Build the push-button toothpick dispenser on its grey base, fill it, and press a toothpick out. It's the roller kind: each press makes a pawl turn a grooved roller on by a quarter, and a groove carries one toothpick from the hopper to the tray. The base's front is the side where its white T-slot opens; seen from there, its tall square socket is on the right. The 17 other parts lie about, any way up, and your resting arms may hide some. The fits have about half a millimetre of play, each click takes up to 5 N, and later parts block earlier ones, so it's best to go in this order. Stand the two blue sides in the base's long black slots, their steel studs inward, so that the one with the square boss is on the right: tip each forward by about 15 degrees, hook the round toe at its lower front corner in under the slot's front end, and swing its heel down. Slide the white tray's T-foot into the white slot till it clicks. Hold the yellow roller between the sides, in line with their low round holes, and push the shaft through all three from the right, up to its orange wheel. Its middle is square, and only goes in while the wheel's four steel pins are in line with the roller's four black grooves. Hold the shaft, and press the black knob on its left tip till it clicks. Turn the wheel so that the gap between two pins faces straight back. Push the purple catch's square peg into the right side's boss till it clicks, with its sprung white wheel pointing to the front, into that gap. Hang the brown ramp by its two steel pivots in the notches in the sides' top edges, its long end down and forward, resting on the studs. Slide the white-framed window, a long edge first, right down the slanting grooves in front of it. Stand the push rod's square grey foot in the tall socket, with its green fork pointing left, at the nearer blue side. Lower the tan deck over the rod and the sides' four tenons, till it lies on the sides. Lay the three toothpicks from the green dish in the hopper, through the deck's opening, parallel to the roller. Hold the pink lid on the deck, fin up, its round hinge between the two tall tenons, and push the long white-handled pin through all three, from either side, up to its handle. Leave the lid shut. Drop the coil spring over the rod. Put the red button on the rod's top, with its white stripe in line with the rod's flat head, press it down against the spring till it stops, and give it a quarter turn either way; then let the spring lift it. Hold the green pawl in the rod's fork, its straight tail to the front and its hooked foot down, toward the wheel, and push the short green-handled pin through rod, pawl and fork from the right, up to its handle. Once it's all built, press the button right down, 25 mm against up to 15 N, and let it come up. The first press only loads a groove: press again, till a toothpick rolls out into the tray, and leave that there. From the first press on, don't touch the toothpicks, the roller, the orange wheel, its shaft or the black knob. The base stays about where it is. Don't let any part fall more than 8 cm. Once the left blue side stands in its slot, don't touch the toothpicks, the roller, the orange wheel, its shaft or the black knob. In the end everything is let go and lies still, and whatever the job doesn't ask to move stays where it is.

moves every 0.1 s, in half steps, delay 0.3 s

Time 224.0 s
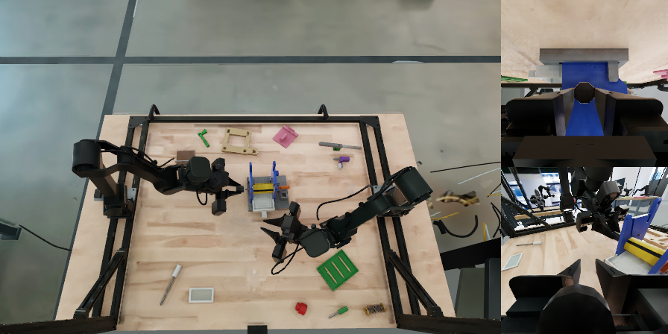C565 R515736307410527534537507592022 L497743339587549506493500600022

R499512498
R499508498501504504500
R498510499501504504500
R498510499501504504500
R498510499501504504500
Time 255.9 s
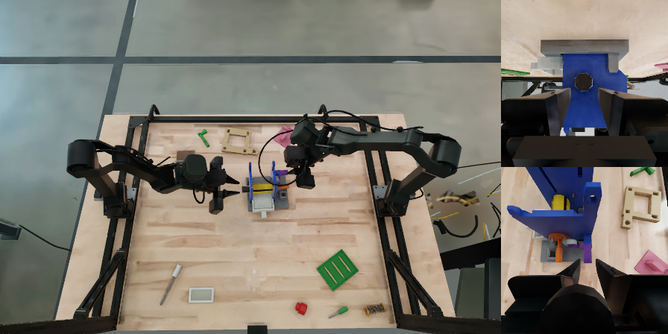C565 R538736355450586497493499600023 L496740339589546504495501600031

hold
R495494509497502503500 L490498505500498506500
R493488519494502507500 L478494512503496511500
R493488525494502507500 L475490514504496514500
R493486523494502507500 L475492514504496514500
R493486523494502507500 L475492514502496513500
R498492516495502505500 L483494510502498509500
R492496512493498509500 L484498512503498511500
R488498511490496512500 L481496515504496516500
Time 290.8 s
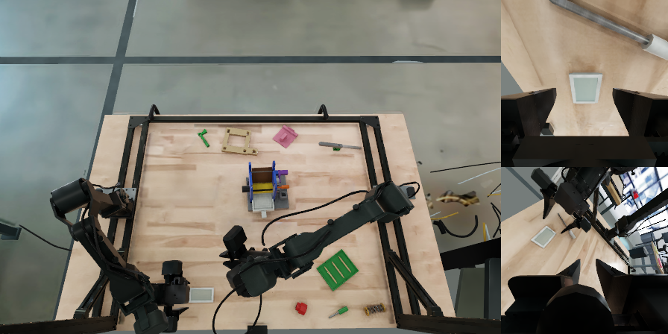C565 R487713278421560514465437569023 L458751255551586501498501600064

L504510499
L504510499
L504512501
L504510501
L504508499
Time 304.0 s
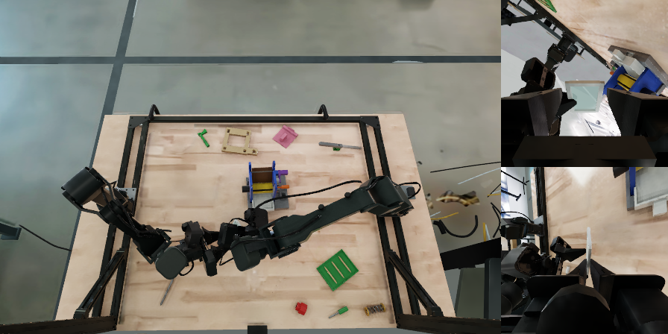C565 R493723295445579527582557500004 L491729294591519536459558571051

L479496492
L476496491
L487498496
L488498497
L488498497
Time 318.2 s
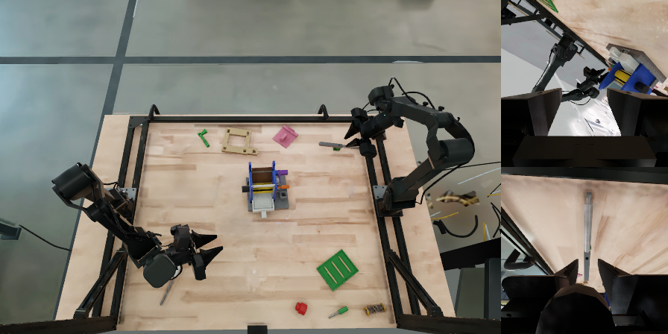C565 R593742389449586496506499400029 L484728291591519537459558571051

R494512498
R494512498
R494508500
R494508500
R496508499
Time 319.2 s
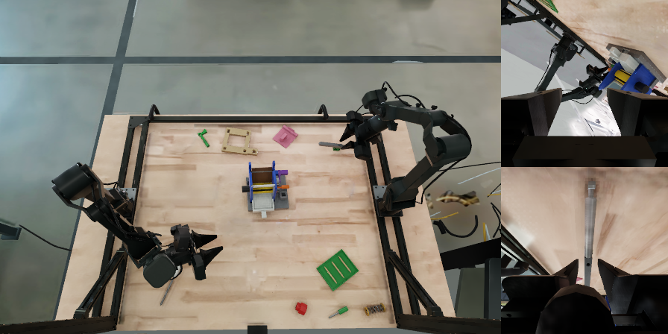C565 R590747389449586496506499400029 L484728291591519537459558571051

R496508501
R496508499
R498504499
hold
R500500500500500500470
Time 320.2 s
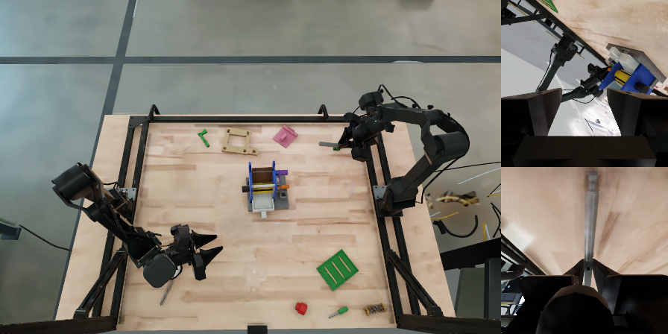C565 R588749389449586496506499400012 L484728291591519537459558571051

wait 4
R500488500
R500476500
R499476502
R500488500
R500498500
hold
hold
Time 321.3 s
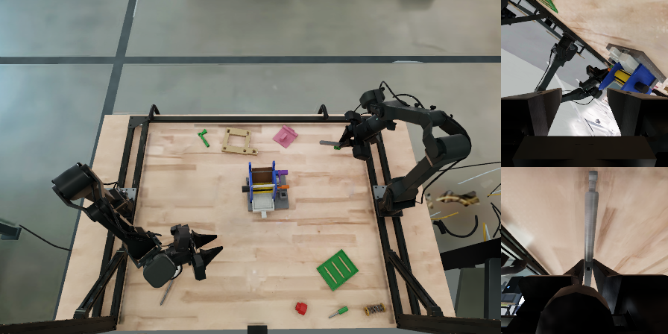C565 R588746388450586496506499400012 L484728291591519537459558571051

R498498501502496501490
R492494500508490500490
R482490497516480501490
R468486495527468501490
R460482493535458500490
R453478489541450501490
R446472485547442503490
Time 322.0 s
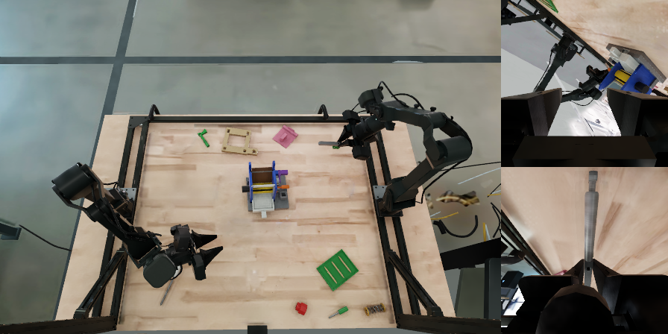C565 R586745388449586498516506401012 L484728291591519537459558571051

R440466479553436505490
R435462473559432504490
R431458466563430506490
R431454459566430509490
R433450452568428509490
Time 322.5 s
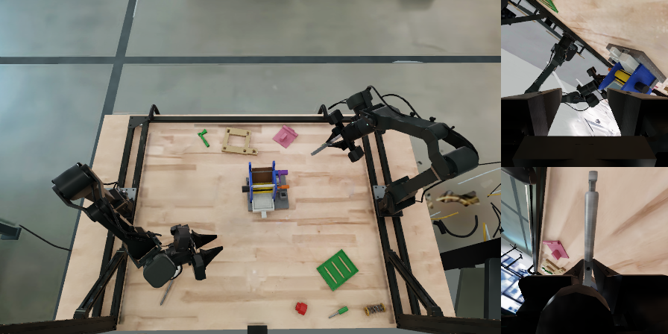C565 R573738384446584506557542430012 L484728291591519537459558571051

R434448446568428509490
R436446440570432512490
R443444436568436515490
R451442432566438517490
R457444432562444518490
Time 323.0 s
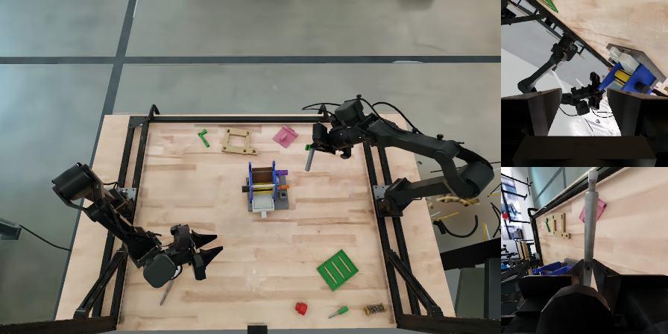C565 R556727372432572513574567507012 L484728291591519537459558571051

R463446431559450519490
R471452434553456517490
R480456440547462518490
R486462448541468516490
R489468457534474514490
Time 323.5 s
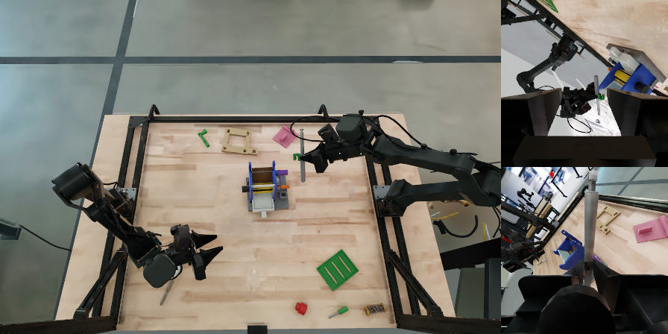C565 R546715357417556509546557568012 L484728291591519537459558571051

R492476469524482511490
R497486482513490506490
R498494491506496502490
hold
hold
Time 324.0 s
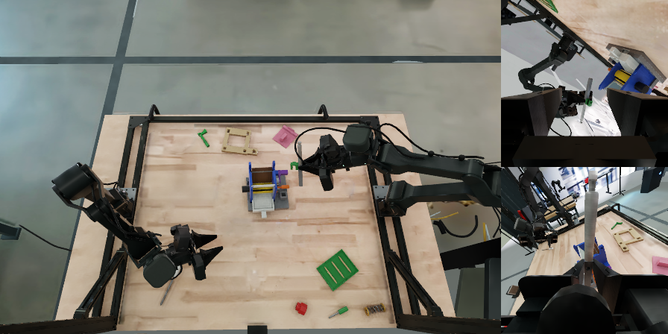C565 R542706345409542501517534592012 L484728291591519537459558571051

hold
hold
R498502501502498501490
R490508499505496504490
R480518496511494505490
R473530492515492506490
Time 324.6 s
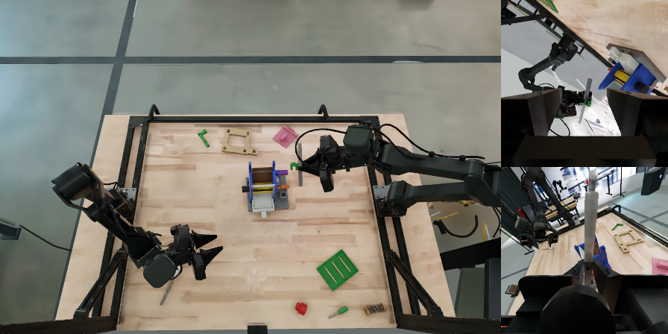C565 R542706344409542502517533593012 L484728291591519537459558571051

R472534490518490509490
R473540486520488510490
R476542483522486510490
R483540480522486510490
R488536478521488512490
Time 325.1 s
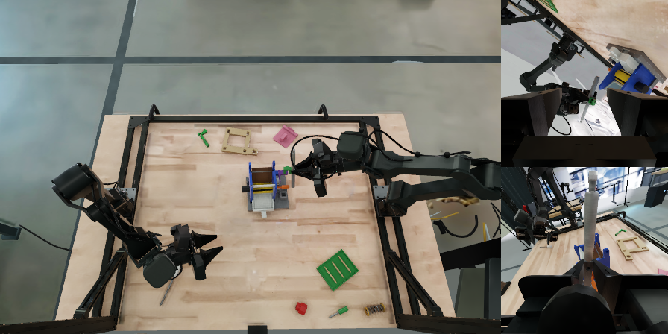C565 R537712343407536500508523597012 L484728291591519537459558571051

R494532477520490510490
R498526479516492509490
R501520484513494506490
R501514490507496504490
R501506496
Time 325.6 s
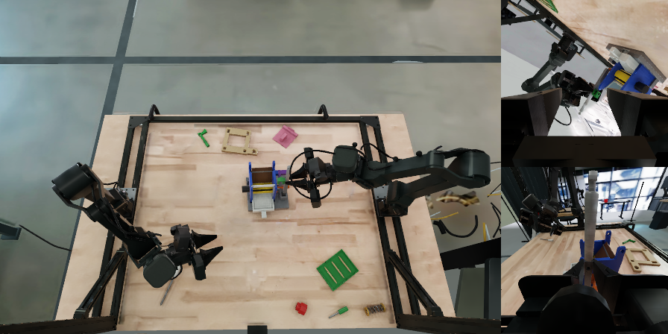C565 R533720338404527495496506600012 L484728291591519537459558571051

R502504499
hold
hold
hold
hold
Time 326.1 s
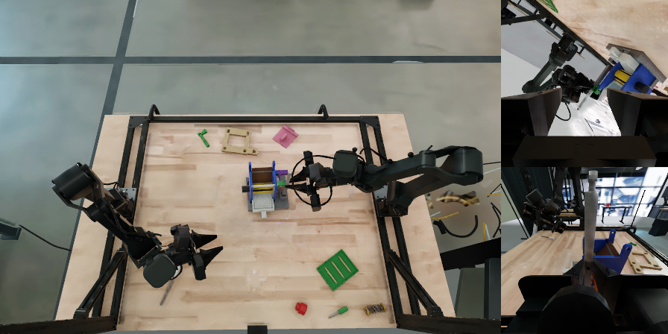C565 R533722336403525494494500600012 L484728291591519537459558571051

R500504500
R499508502502498501490
R500510500
R501508498
R501510498
R500512500
R500512500
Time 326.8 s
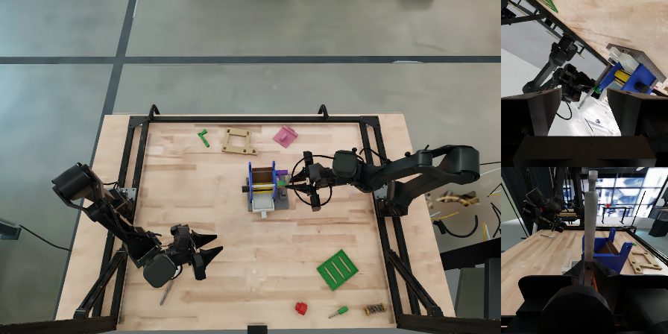C565 R533723337403524493493499600012 L484728291591519537459558571051

R500508500
R500508500
R500508500
R500510500
R500508500
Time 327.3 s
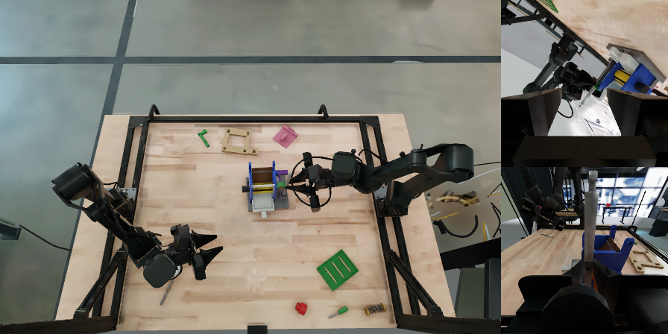C565 R533726337403524493493499600012 L484728291591519537459558571051

R501508498
R500506500
hold
hold
hold
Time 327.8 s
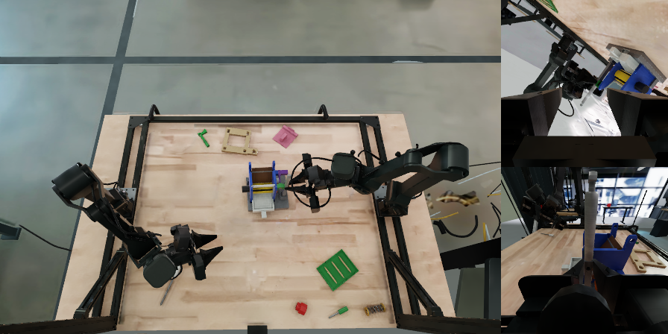C565 R533727336403524493492499600012 L484728291591519537459558571051

hold
R500506500
R500512500
R500516500
R501514498
R501512498
R500510500
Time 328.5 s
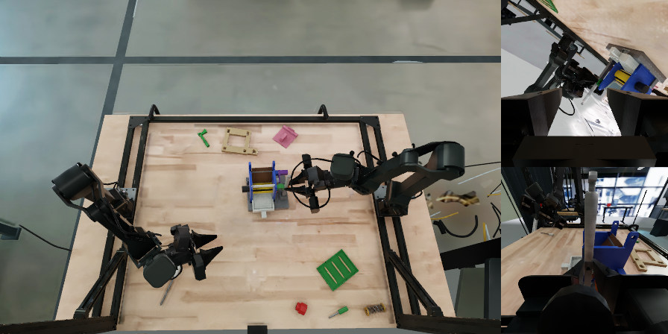C565 R533729336403524493492499600012 L484728291591519537459558571051

R500512500
R501510498
R500510500
R500510500
R500512500
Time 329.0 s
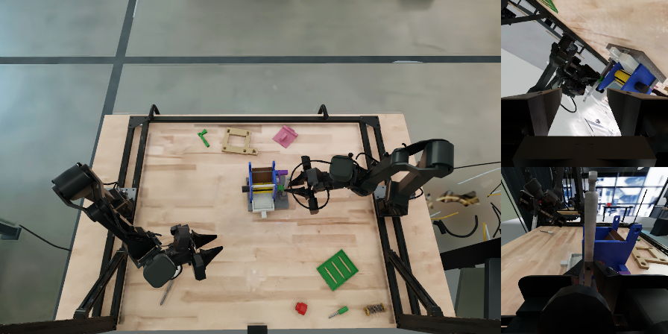C565 R533732336403524493492499600012 L484728291591519537459558571051

R501510498
R500510500
R500510500
R500510500
R501510498
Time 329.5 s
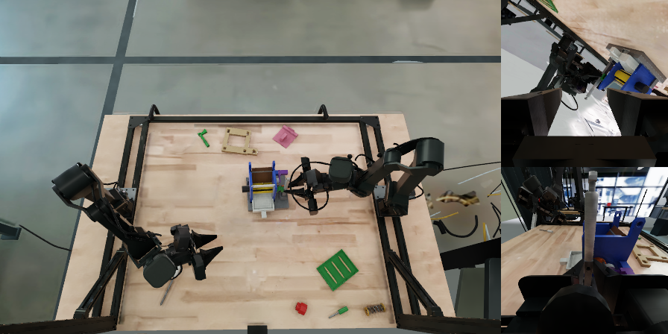C565 R533734336403524493492499600012 L484728291591519537459558571051

R500504500
hold
hold
hold
hold
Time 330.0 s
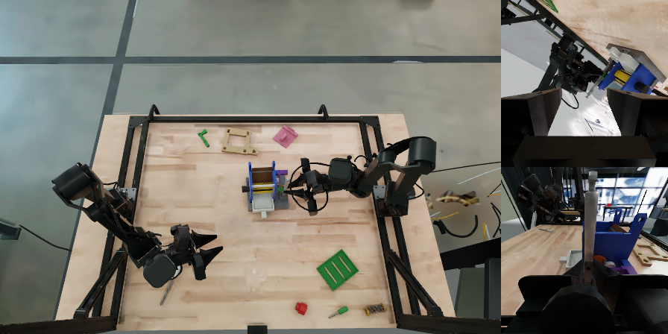C565 R533735336403524493492499600012 L484728291591519537459558571051

hold
hold
R501502498500498500514
R500502500500498500510
R500502500500500500508
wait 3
R506498500
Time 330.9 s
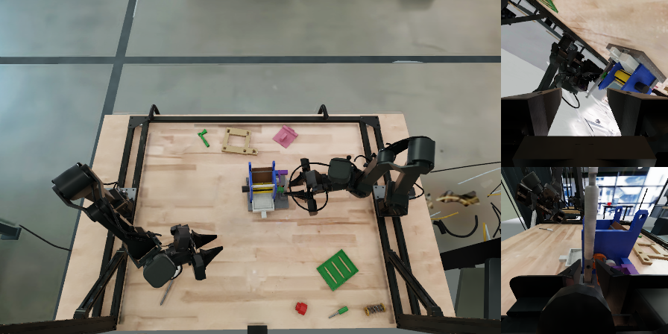C565 R533736336403524493492499600021 L484728291591519537459558571051

R510498501
R512498501
R510496501
R511498499
R511498499
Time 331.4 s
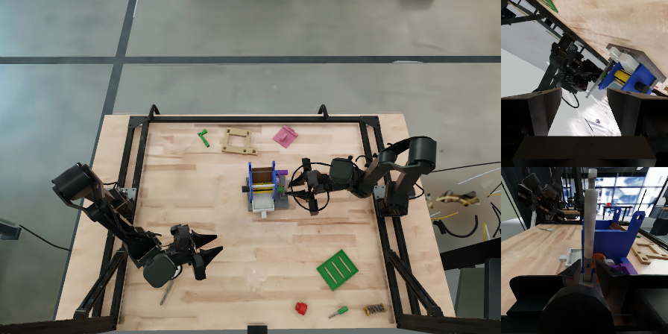C565 R534736337403524493493499600021 L484728291591519537459558571051

R510498501
R510498501
R511500499
R510498501
R510496503
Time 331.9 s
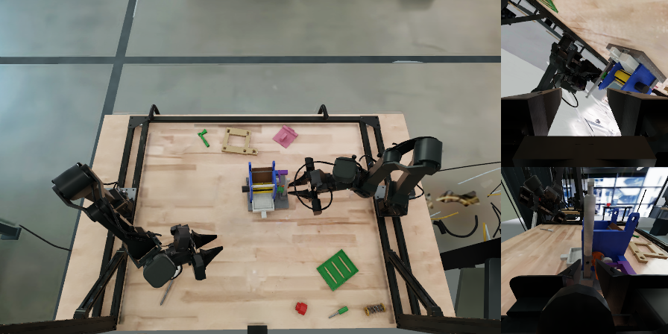C565 R537735337403524493493499600021 L484728291591519537459558571051

R510496501
R509500498
R504500499
hold
hold
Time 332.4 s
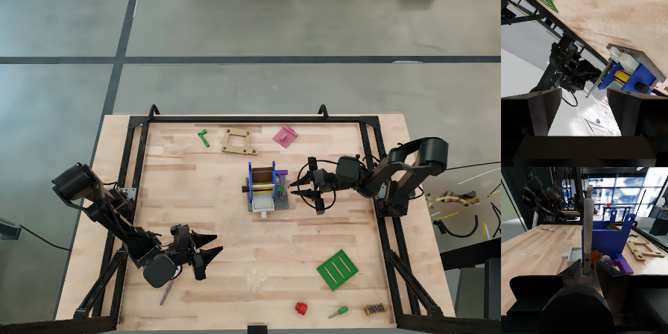C565 R539734337403524493493499600021 L484728291591519537459558571051

hold
R509492505501500498521
R517482507501500498521
R521482508501500498513
R523482507
R523482509
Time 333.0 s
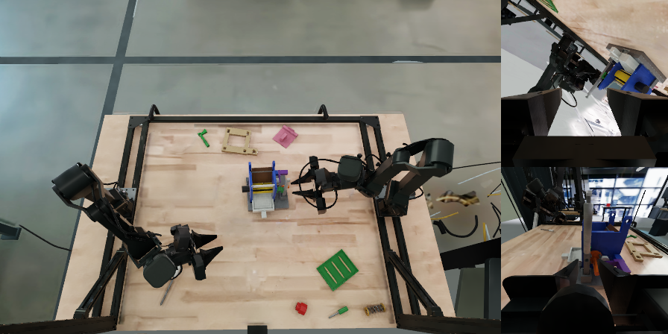C565 R540733338403524493493499600034 L484728291591519537459558571051

R523482509
R519484505
R519484505
R519482507
R521480508
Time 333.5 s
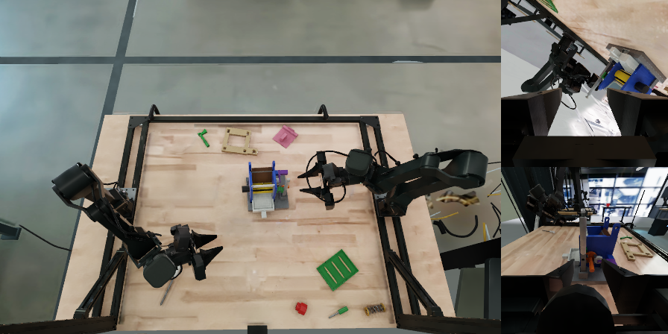C565 R546728340403524493493499600041 L484728291591519537459558571051

R521480508
R521480508
R521480508
R517480507502498501500
R510490503
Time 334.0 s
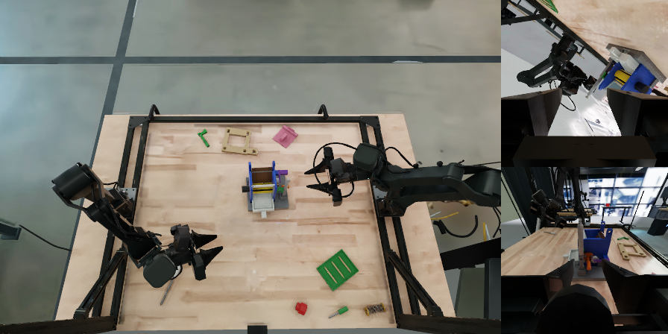C565 R551724341403524493493500600041 L484728291591519537459558571051

R502496501
hold
hold
hold
R499500502499502498500
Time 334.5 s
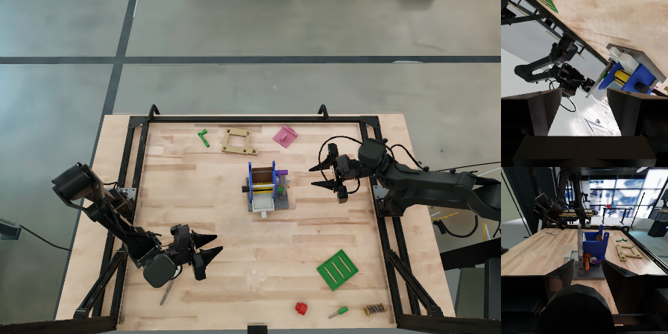C565 R553721342403524492492499600041 L484728291591519537459558571051

R493496509499502496500
R483488516498504493500
R476484526496506491500
R469482535495508488500
R461482541496508486500
R456482546497510482500
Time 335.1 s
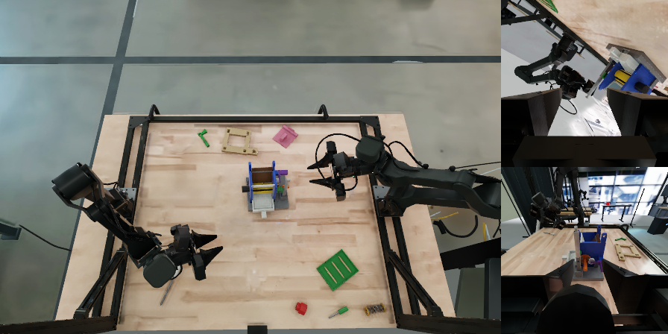C565 R551719344404527494494501600041 L484728291591519537459558571051

R452482551495512480500
R451484557496512478500
R448486560496512476500
R446488559495512476500
R448494560495512474500
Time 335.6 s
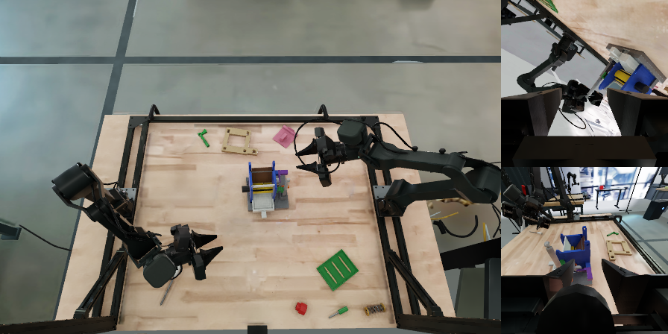C565 R541716356409541500503505600041 L484728291591519537459558571051

R449500560498512472500
R451504557498512472500
R453508555498510472500
R458512552498510472500
R463514550499510475500
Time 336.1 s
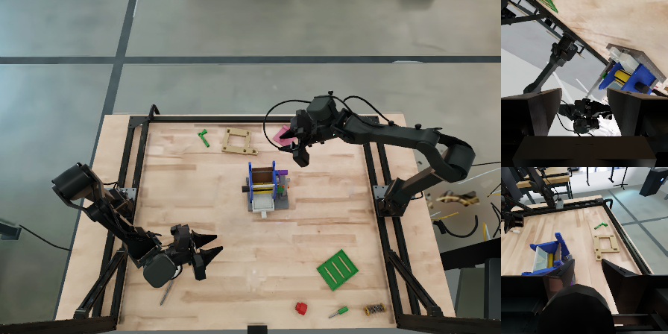C565 R529714369420559506513507599041 L484728291591519537459558571051

R468518545499508475500
R473520538499506475500
R479518531500506477500
R484516529501506482500
R487516523501504484500
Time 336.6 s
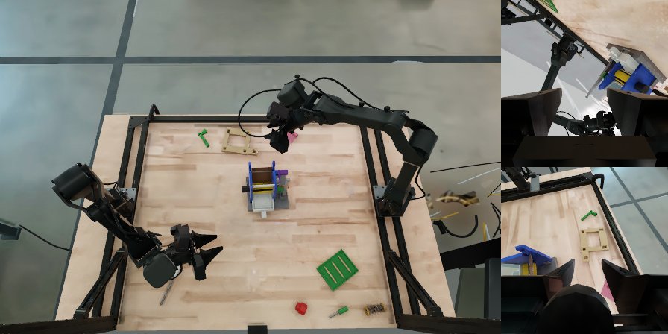C565 R518719383438578511522504597041 L484728291591519537459558571051

R489514518500502485500
R494510513499502489500
R498506508500502494500
hold
hold
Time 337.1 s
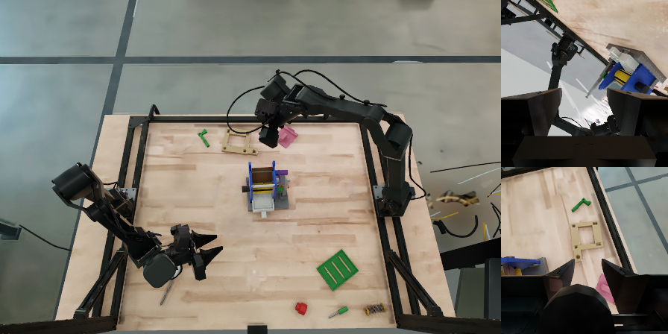C565 R515723388450586512525501597041 L484728291591519537459558571051

hold
hold
hold
R492514498499498496500
R477548491498494487500
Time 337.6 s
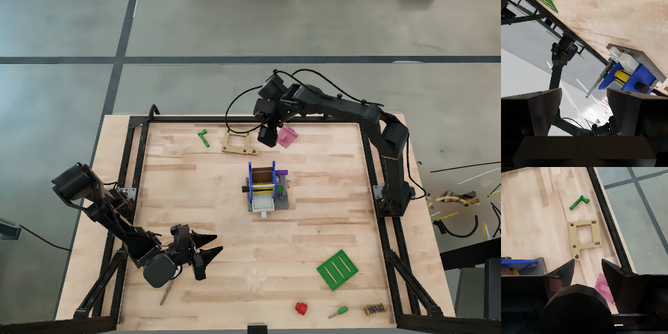C565 R515724389453587513526500597041 L484728291591519537459558571051

R462590479495488476500
R460616472494484469500
R469612470496486470500
R481578480498490479500
R492532491498496491500
R498504499
